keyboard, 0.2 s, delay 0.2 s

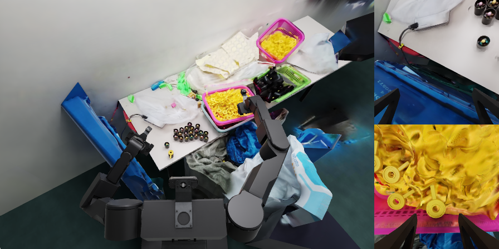R 347 1122 769, -8 96 27, 96 1 27, 55. L -243 1110 561, -2 81 58, 80 36 -48, 99. Camera 1301, 1 86 52, 100 -1 0

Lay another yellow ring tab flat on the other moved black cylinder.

R> f9 w1 x9
